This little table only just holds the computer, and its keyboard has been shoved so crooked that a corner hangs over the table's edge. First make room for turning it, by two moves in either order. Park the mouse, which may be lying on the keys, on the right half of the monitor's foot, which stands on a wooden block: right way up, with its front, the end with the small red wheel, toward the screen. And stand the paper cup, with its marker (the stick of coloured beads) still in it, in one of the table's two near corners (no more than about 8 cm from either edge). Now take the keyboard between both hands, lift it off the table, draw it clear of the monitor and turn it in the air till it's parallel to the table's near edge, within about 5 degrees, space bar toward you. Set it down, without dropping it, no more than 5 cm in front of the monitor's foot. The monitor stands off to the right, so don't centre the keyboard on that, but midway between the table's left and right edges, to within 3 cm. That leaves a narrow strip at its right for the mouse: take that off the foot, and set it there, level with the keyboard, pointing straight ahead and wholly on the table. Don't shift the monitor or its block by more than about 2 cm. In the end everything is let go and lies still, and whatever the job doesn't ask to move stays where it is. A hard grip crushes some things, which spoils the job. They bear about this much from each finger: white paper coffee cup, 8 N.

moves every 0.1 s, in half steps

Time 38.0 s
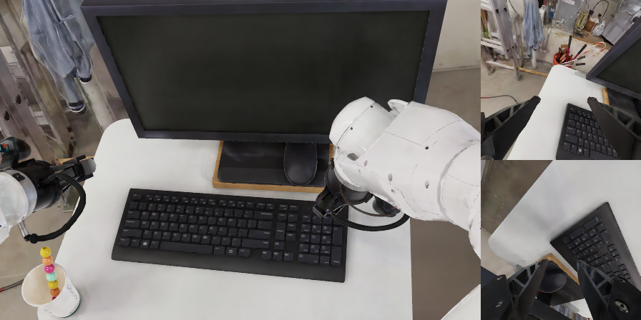C552 R513698375486595529424508436044e545591294 L402678386515569571596472507085e357665278

R471488524507534509514 L504498499e473480508
R469486526507534509509 L504498499e467476510
R469490526507534509513
R469490528507534509509
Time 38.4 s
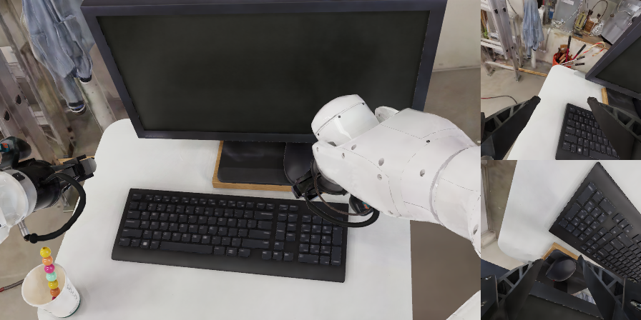C552 R509695381490592538409507459061e546593294 L403677386516568571596472506085e354663279

R470492530507534509511
R468492533507534509507e492526515 Le475478507
R468494533507534507510e487526520 Le473476510
R470496532507532507507
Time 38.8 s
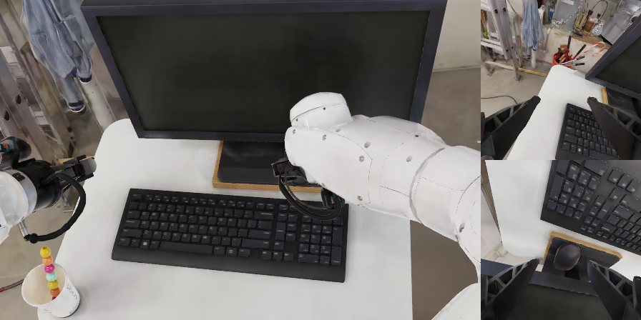C552 R504693388496589546401503485074e544597297 L403677386516568571596472506085e352661279

R476498519505518505500
R482500517503514506509
R484500518503518506509
R482498517504516503505
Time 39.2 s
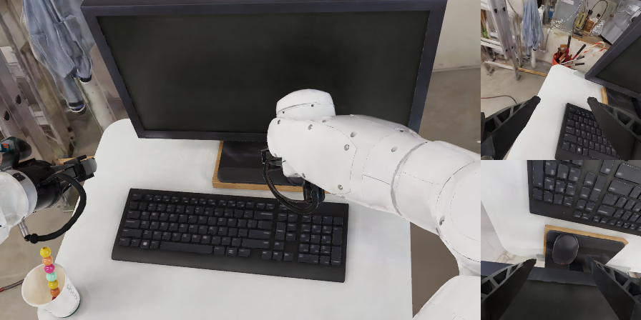C552 R502692392500587549400500498083e541599300 L403677386516568571596472506085e351660280

R485500512502512502500 Le487488506
R487502508500508502500 Le487488506
R487500510503510504500
R489500512503512504500
